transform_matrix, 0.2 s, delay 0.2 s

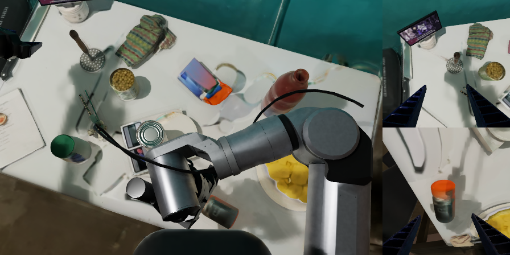R 179 -50 116, -11 -19 -98, 87 -50 0, 89. L 558 382 257, 55 -26 -79, -42 -91 0, 72. Camera 183 -14 910, 23 0 -97, 0 -100 0
right matrix: 0.490 0.865 -0.106 0.179 0.844 -0.502 -0.188 -0.050 -0.216 0.002 -0.976 0.116; gripper: 0.089
left matrix: 0.717 -0.424 0.553 0.558 -0.337 -0.905 -0.259 0.382 0.611 -0.001 -0.792 0.257; gripper: 0.072

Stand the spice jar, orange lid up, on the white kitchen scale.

right matrix: 0.469 0.875 -0.119 0.171 0.846 -0.484 -0.225 -0.056 -0.255 0.005 -0.967 0.113; gripper: 0.090
left matrix: 0.717 -0.424 0.553 0.558 -0.337 -0.906 -0.257 0.382 0.610 -0.002 -0.792 0.257
